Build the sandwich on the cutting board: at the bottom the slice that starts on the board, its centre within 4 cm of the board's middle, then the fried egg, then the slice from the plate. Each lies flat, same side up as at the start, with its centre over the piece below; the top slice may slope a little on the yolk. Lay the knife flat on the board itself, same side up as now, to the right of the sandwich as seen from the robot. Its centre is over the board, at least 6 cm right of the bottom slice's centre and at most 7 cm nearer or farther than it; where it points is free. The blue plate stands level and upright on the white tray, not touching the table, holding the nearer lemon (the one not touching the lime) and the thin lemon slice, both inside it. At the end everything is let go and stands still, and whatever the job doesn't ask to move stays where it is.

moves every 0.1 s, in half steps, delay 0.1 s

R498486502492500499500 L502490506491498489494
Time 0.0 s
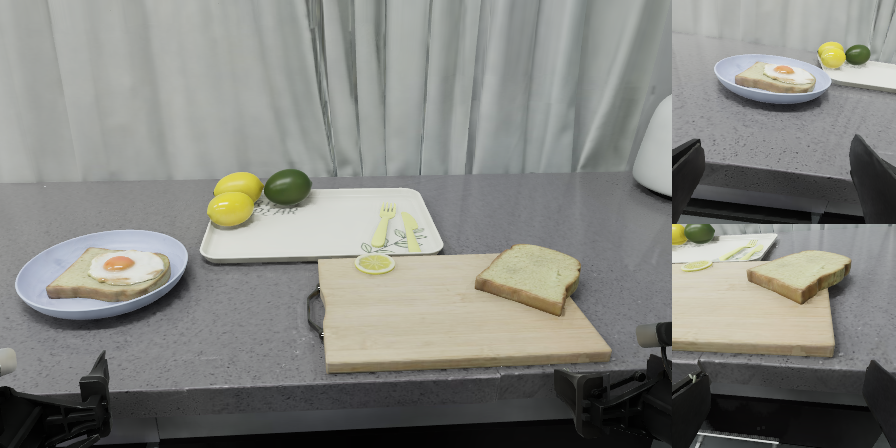C525 R569600370478533592598507520099 L431594362488519597599495513099

R496474504484498499500 L503482512480496476494
R493460507478498496493 L504474520473494468492
R491452511476498498493 L504468526471492461494
R493456517474498496492 L503472532469490459491
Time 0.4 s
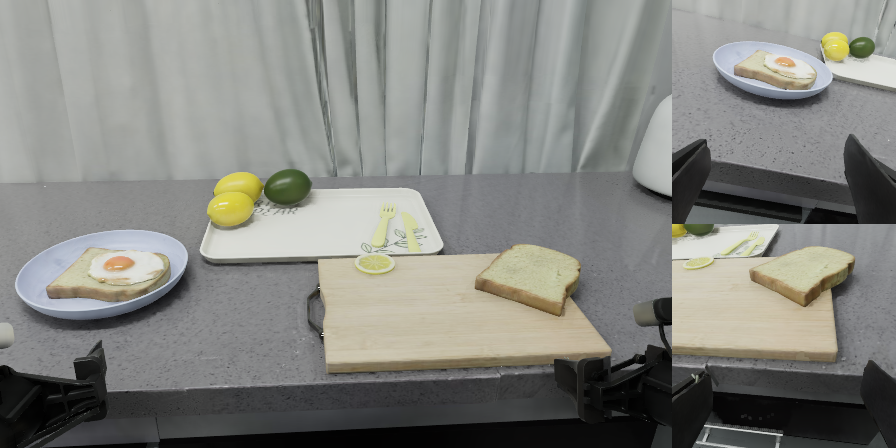C525 R568595371478542588597509521093 L431591364489532594597485517089

R492458521474498494495 L503476538469488459494
R492462525474498494494 L502482544469486461492
R492464529474498494500 L502484548469484461494
R491468533474498494494 L502488548471482461491
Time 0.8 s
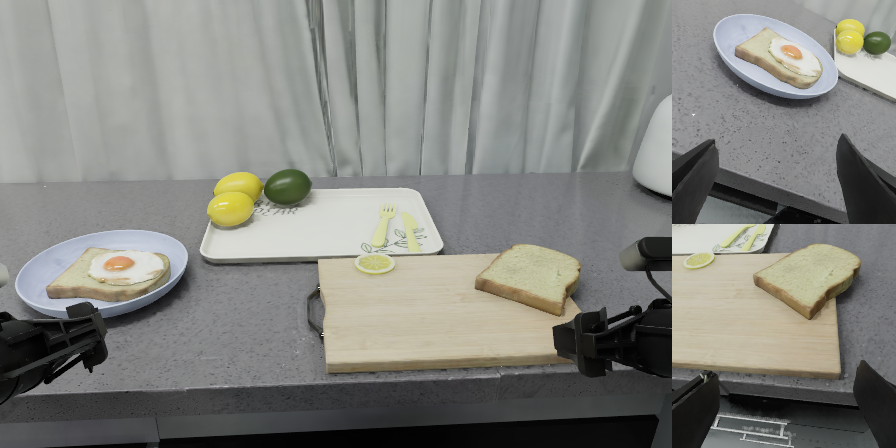C525 R566589374478553582597510520086 L432588369491548587592470526079

R489470535474498494500 L500494546473480464494
R489472537474498494494 L499498540477478464491
R491474539474500496500 L499500536481476464494
R499480542474502494494 L497500532485474465492
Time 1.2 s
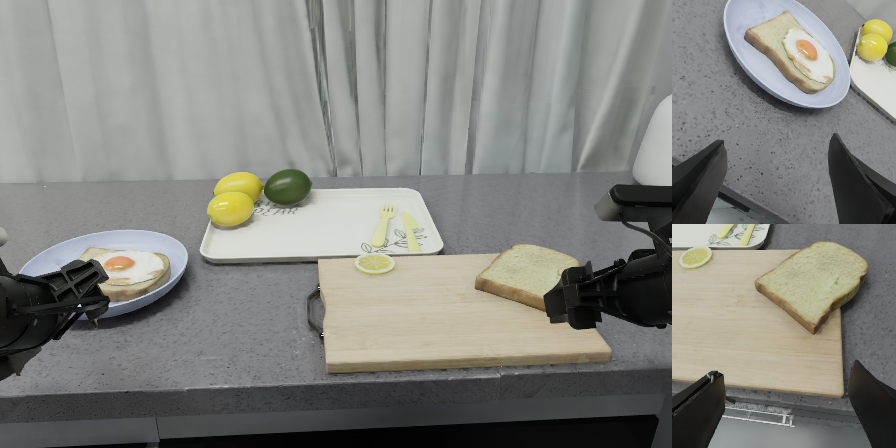C525 R564584380479564574598510519078 L431587376492561579580456542068

R502484544474504494500 L496502530485470463494
R510488547476508494494 L496502528487470465491
R516490547476510494500 L494502526487468465494
R522492546476512494494 L494504526487468467492
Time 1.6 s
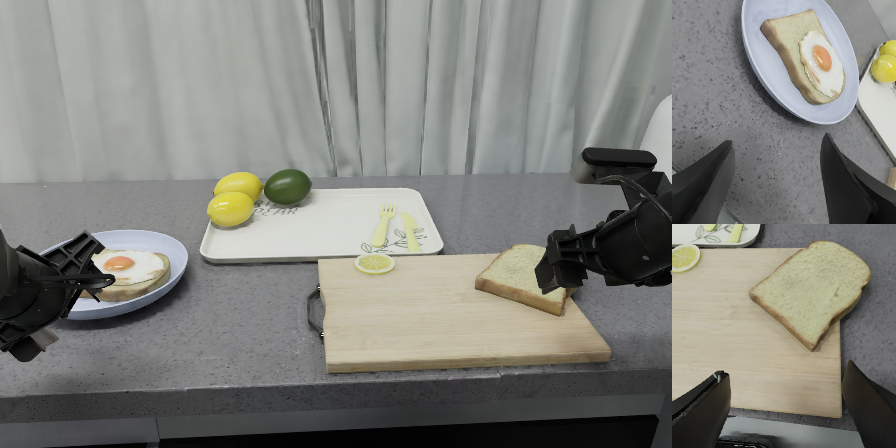C525 R564581389483575564598510515070 L430587382493568573559444559056

R524494546476512494500 L492504525487468467494
R528498546476512494494 L492506525489466467491
R530500545478512496500 L492508525489466467494
R533502543478512496494 L490508525489464469492
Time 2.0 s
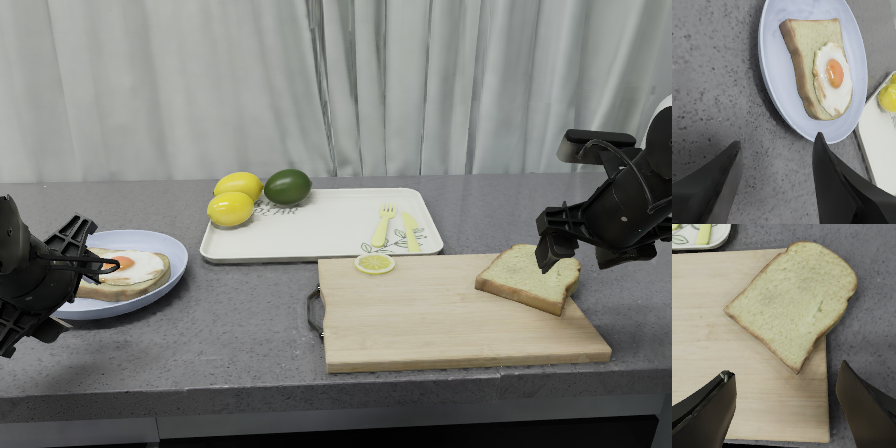C525 R568582399488584554599510506062 L429589387493574567536439571045

R533504541478512494500 L488508525487464469494
R531504535478512496494 L486508521488464471491
R530504527480510496500 L489508517490468475494
R529502518484508497500 L491506513490474479500
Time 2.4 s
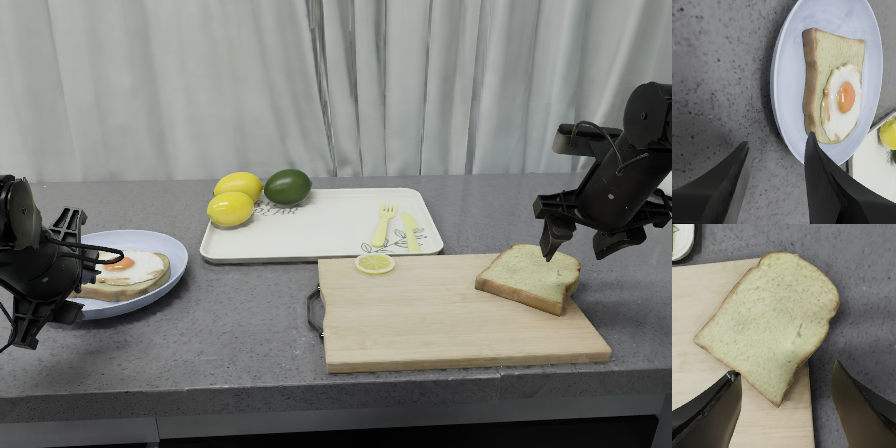C525 R572585409492589544600509499055 L427591392493578562511439579034

R520494502490504497500 L494502505493484487500
R516492497490504495500 L494502502493486491494
R516490495492504495500 L496502500495488492494
R516490495492504497500 L496500502495486492500
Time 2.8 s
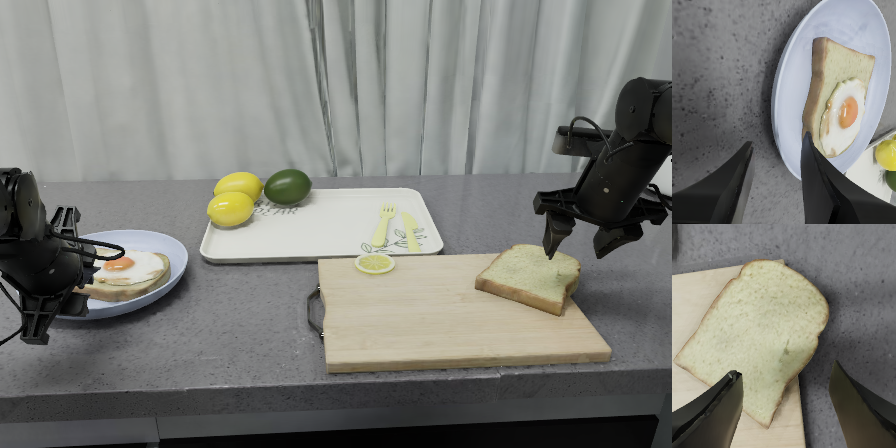C525 R574586412494591540600508496055 L426592394493580560501440580030

R517490493492504497500 L496500502495488492500
R517490491492504497500 L496500502493488491500
R515488491492504497500 L496500500493490491500
R517488491492504497500 L496500498493490491500
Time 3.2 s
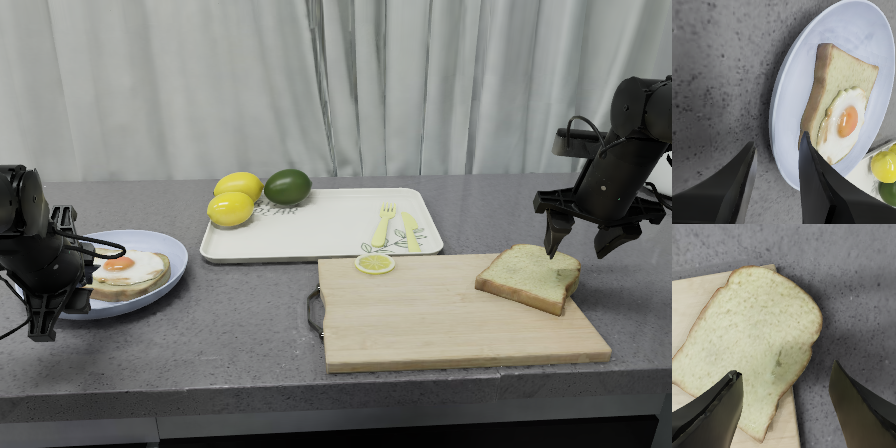C525 R575588415495593537599508494055 L426592395493581558494442581029

R513484487494502498500 L496498496494492496500
R510482481 L500498494496496496500
R508480477 L501496492
R506478476 L501496492
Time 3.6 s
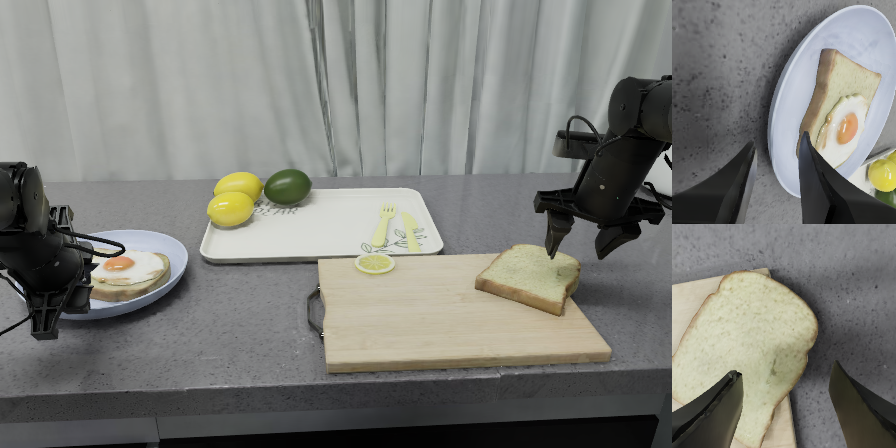C525 R576589416496594535599508492055 L425593396493582557489443581029

R506478476 L501496492
R506478476 L503496492
R506480480 L502496494
R505482486 L502496496
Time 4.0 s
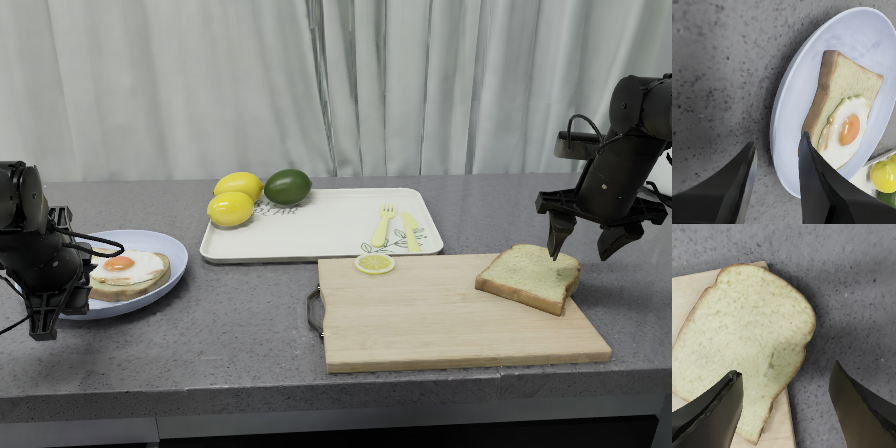C525 R577589415496594533599507492055 L425593395493583556489444582029

R503486492 L502496496
R500494498 L500496498
hold
L500496500
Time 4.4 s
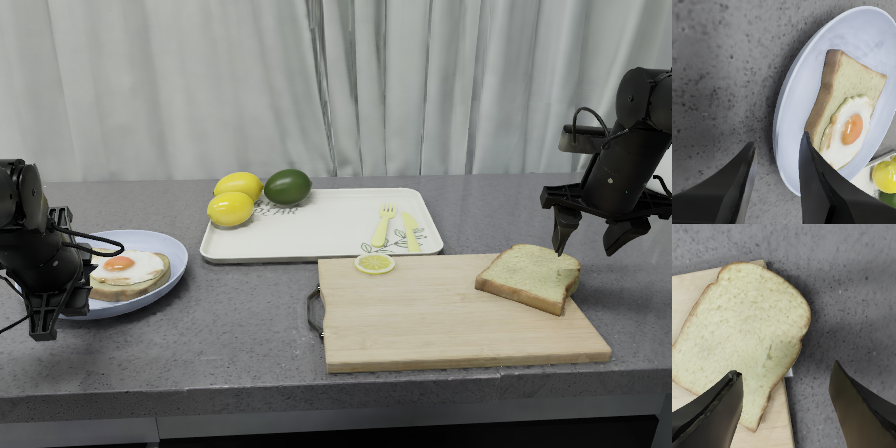C525 R577586413497594534599507492055 L425593395493583555489444582029

hold
hold
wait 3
L495510492500496502500
L492522481500494502500
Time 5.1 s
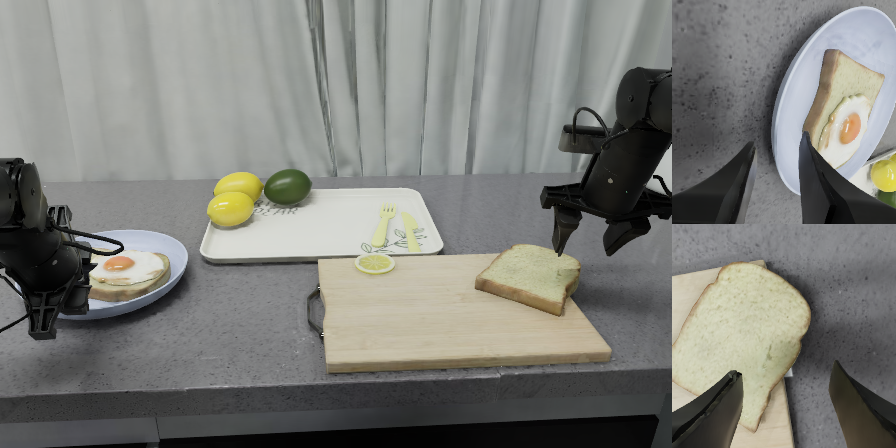C525 R577586413497594534599507492055 L425592395493583556489444582029

L491530491500494502500
L492532505
L493522511
L493526513
